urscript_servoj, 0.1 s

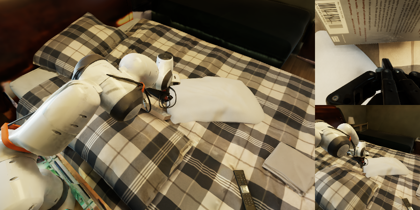R joints -13 60 23 -83 -28 138 18, 704 82 352, 0 2 -100, -4 100 2, 0. Camera 117 -393 1230, 48 42 -77, 66 -75 0
servoj([-0.2186, 1.0417, 0.4009, -1.4473, -0.4966, 2.4130, 0.3214])
rq_move(255)

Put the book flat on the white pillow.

servoj([-0.1831, 1.1687, 0.3643, -1.3434, -0.5142, 2.4274, 0.3085])
